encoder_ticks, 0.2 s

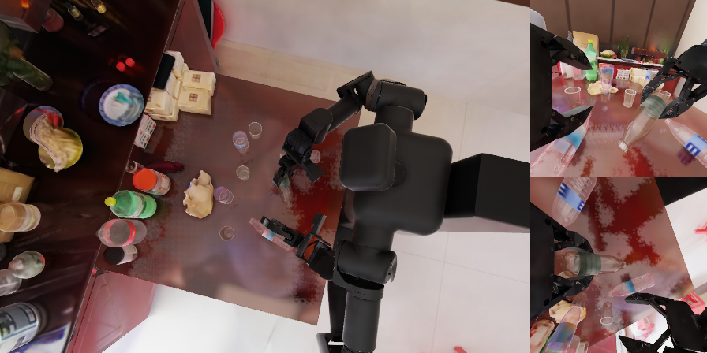R joints -3 -34 40 -132 55 1 80, 257 4 123, 12 44 -89, 59 69 42, 51. L joints 28 74 -50 -148 -43 51 22, 282 175 165, 87 -30 -38, -41 -4 -91, 84. Camera 275 207 1349, 4 -16 -99, -97 -24 0
2015,1665,2506,542,2675,2058,2963,51,2368,2887,1480,362,1564,2630,2295,84

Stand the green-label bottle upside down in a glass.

1961,1664,2524,537,2693,2015,2990,11,2423,2907,1533,335,1719,2600,2402,84
